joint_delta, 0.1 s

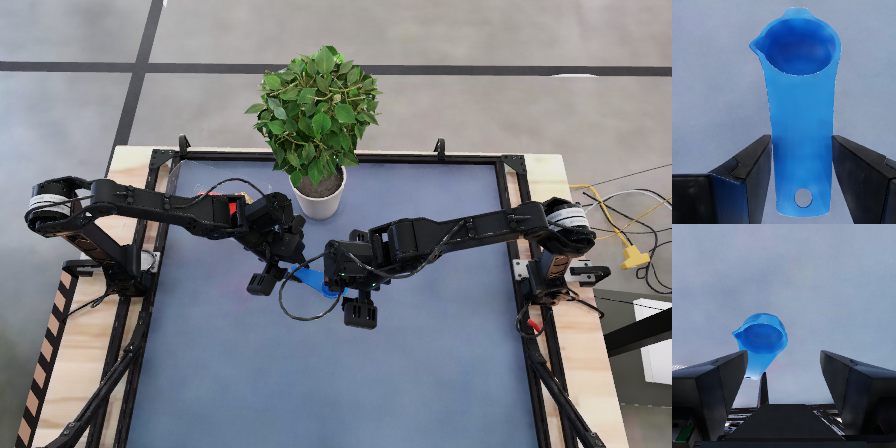R joints 6 107 90 -52 2 9, -41 -24 156, -1 36 -93, -100 5 3, 59. L joints 10 90 49 -13 22 23, 9 76 108, -27 -62 -74, -93 35 4, 32. Camera -314 1 1035, 43 0 -90, 2 -100 1

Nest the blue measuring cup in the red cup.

R502485497485506500501 L526414457444463535468
